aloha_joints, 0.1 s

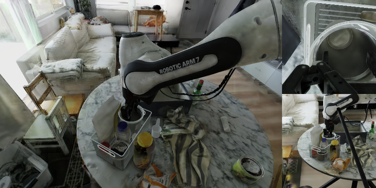R joints 3 41 14 -81 -11 123 -7, 705 170 125, -1 0 -100, -43 90 0, 61. Camera 370 431 585, 58 -53 -62, -65 -76 5
[0.056, 0.718, 0.237, -1.418, -0.193, 2.141, -0.124, 0.69]

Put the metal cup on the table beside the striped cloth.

[0.058, 0.723, 0.235, -1.413, -0.195, 2.142, -0.112, 0.69]
